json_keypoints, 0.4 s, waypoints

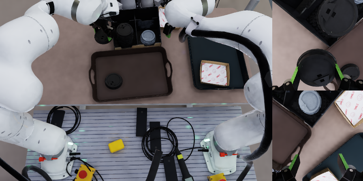R 493 -175 168, 0 0 -100, 71 -70 0, 87. L 493 168 143, 0 0 -100, -57 -82 -1, 75. Camera -174 29 1066, 37 -1 -93, -2 -100 1
{"right": {"points": [492.9, -174.8, 287.8, 455.3, -137.0, 167.8, 531.3, -212.5, 167.9]}, "left": {"points": [492.2, 167.1, 263.1, 465.2, 128.6, 142.9, 520.0, 206.7, 143.4]}}

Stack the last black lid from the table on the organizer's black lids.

{"right": {"points": [493.0, -174.8, 287.9, 455.1, -136.8, 167.8, 531.5, -212.6, 167.9]}, "left": {"points": [509.7, 91.7, 275.9, 484.8, 57.3, 155.8, 533.3, 127.5, 155.9]}}
